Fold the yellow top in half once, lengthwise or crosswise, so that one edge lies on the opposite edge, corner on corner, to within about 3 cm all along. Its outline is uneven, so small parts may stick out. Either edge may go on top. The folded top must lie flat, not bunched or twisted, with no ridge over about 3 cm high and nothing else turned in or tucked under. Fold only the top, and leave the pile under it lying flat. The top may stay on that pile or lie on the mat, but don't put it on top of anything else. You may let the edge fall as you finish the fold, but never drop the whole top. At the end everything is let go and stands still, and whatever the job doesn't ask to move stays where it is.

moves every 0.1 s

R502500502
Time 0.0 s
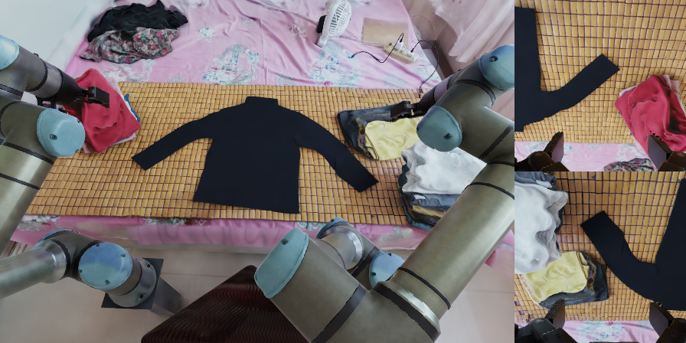C557 R603652389500589546400498504088 L382647400501587550400500501087

R507498506499500500500
R515497514498500501500
R524495522496499501500
R532497530495499501500
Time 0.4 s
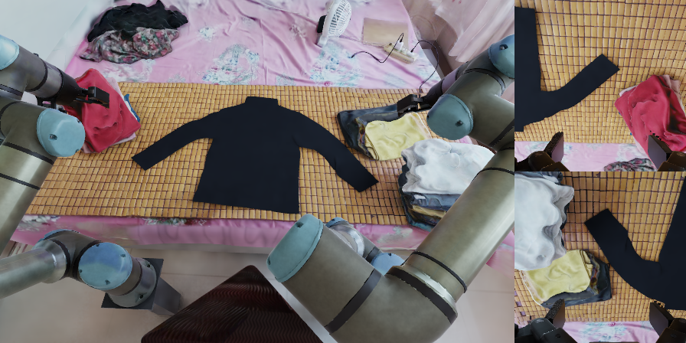C557 R609651395499590543400497504088 L382647400501587550400500501087

R539499537494498501500
R546503544494498502500
R552509550493498502500
R556518555492498502500
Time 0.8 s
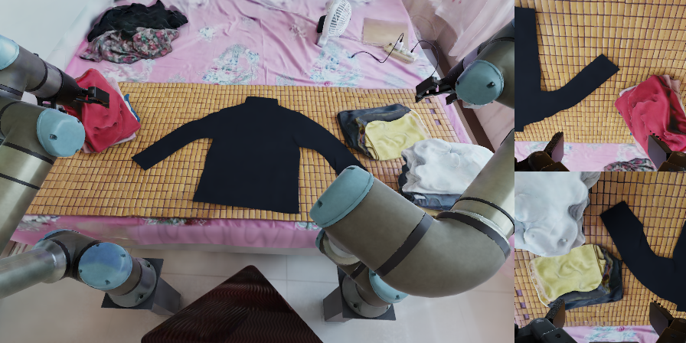C557 R627653410496593535400494502088 L382647400501587550400500501087

R560527560491498502500
R562537563491497503500
R562548565491497503500
R560559565490497502500
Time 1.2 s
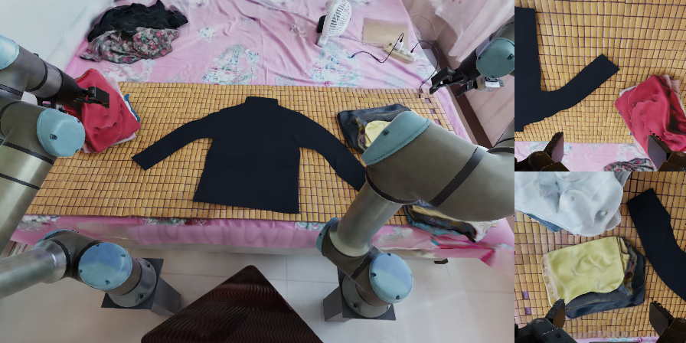C557 R650667431491597524400491500088 L382647400501587550400500501087

R558568563490497502500
R554576560491496502500
R548582555491496503500
R542586550492497502500
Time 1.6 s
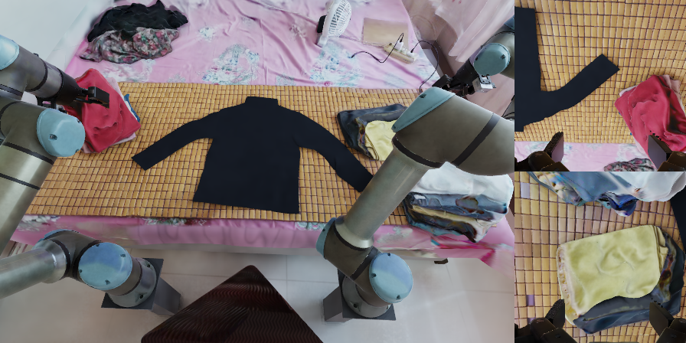C557 R670694452487598512401487497088 L382647400501587550400500501087

R537587543492497502500
R530586536493497502500
R524580530493497502500
R517571523494498502500
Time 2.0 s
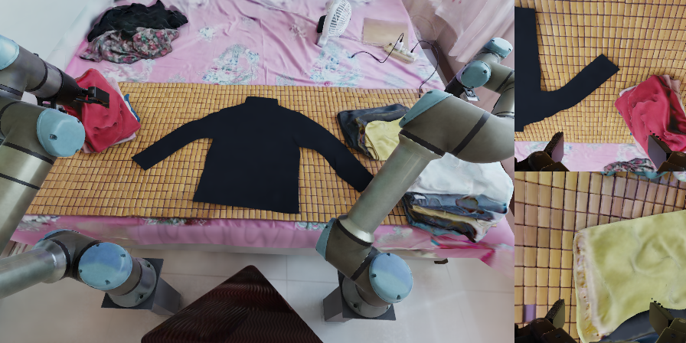C557 R682724464484599503401484495088 L382647400501587550400500501087

R513559517495498501500
R508545511497498501500
R505528507
R502513503
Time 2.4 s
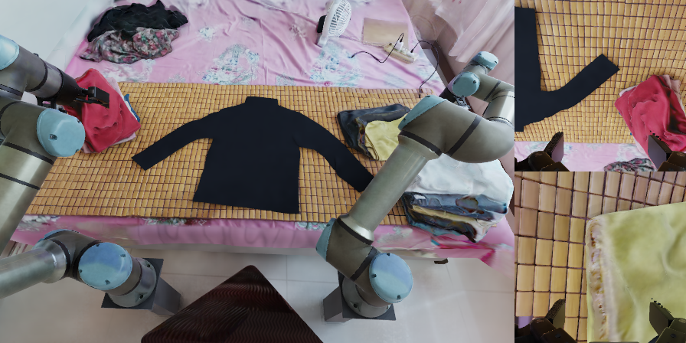C557 R685739467482598499402482494088 L382647400501587550400500501087

R500503502
hold
hold
hold
R500502500500500500460
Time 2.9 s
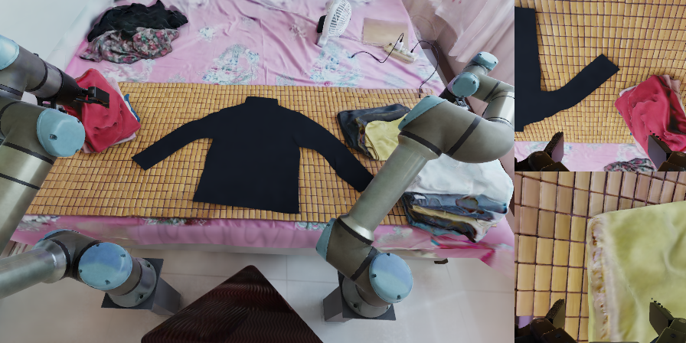C557 R685739467483598499402483494087 L382647400501587550400500501087

R500503500499500500460
R501503500499500500460
R501503499500501500463
R501502499500501500480
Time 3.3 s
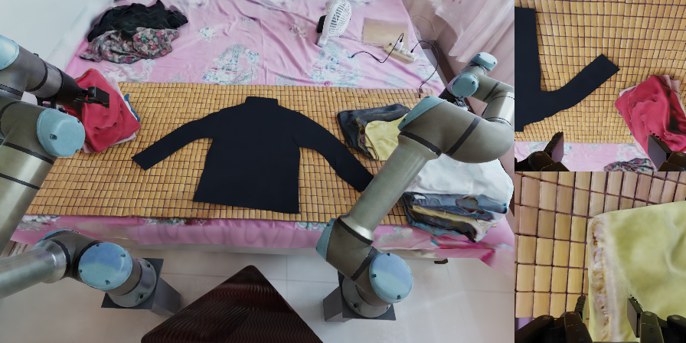C557 R685741467482598499402482494041 L382647400501587550400500501087

R501503499500501500487
R503501499
R502503499
R502504498
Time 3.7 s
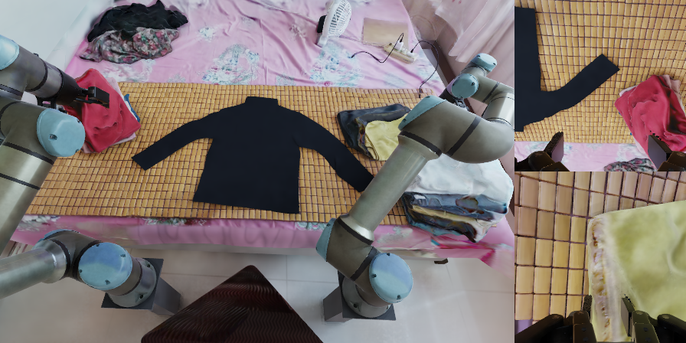C557 R685741467483598499402482495033 L382647400501587550400500501087

R502503498
R503504498
R503503498
R503504499500501500500
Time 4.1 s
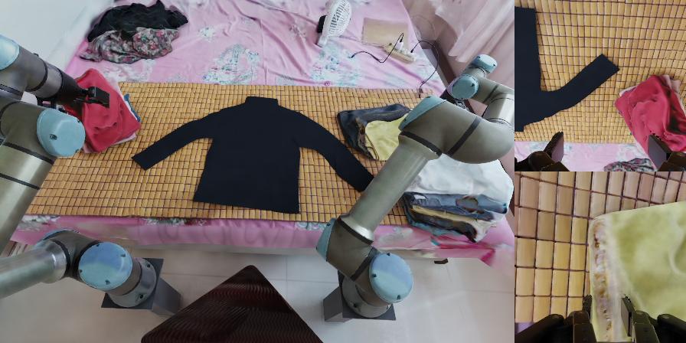C557 R686742467482598499402482495033 L382647400501587550400500501087

R502503499
R502504498
R502504498
R503503498
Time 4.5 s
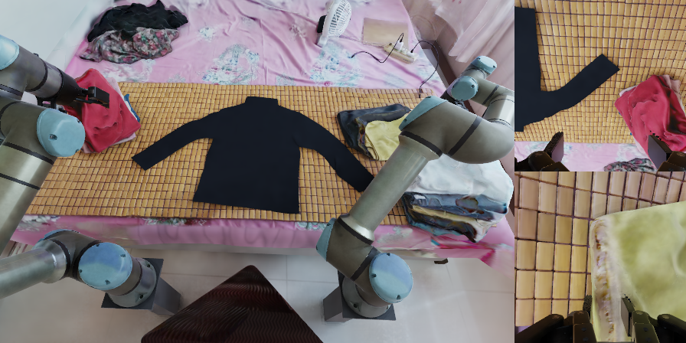C557 R686743466482598499402482496033 L382647400501587550400500501087

R502503499500501500500
R502503499
R501504499
R501504499
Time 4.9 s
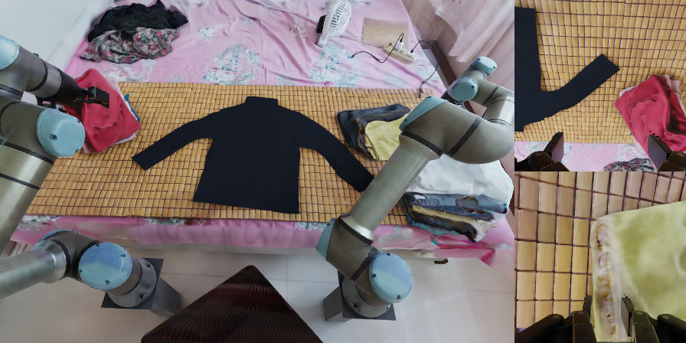C557 R686744466483598499402483496033 L382647400501587550400500501087

R501504499
R501504499
R501504499
R501504500
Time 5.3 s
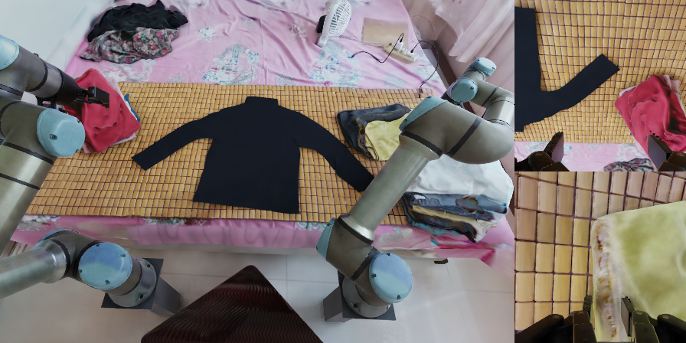C557 R686745466483598499402483496033 L382647400501587550400500501087

R501504500
R501504500
R501503500
R501504499
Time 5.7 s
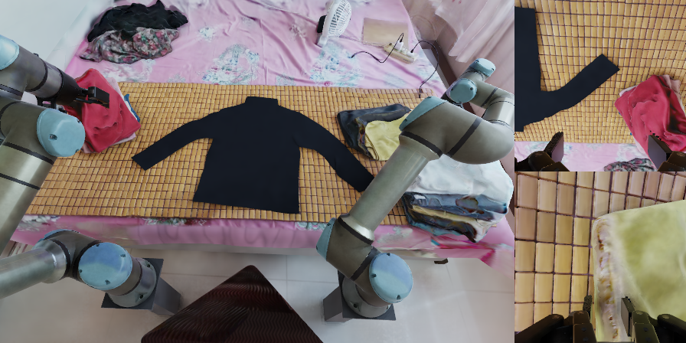C557 R687745466483598499402483496033 L382647400501587550400500501087

R501505499
R501504499
R501504500
R501504499
